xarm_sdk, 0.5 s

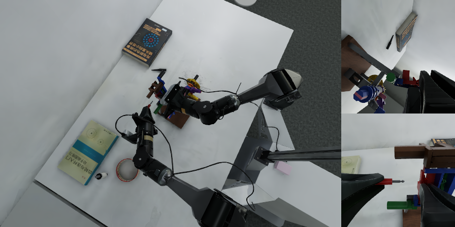R 478 39 201, 84 -6 -54, -7 -100 -1, 4. L 504 119 195, 51 -77 -39, 56 -5 83, 9. Camera 321 237 876, 13 -22 -97, -87 -49 0
right.set_servo_cartesian([478.2, 38.7, 201.2, -178.7, -57.6, -5.3])
right.set_gripper_position(32)
left.set_servo_cartesian([504.3, 118.8, 195.2, 115.2, 24.2, 44.4])
left.set_gripper_position(83)

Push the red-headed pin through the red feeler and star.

right.set_servo_cartesian([479.3, 38.2, 201.9, -179.5, -58.0, -4.3])
right.set_gripper_position(0)
left.set_servo_cartesian([503.6, 108.9, 196.3, 115.7, 23.6, 43.9])
left.set_gripper_position(0)
